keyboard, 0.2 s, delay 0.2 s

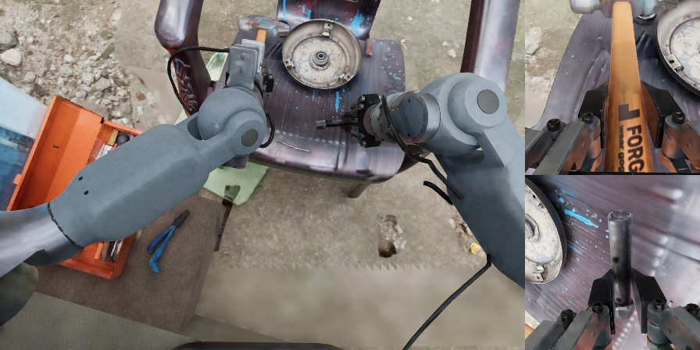R 178 638 232, -19 93 30, 7 32 -94, 15. L -6 653 363, 10 72 69, 99 0 -15, 25. Camera 709, 1 98 19, 100 -1 0

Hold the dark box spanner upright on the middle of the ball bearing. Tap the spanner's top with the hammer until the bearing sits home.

R> a2 r1 w21 i5 q5 l4 x15 L> d10 r11 s2 k1 l6 x25
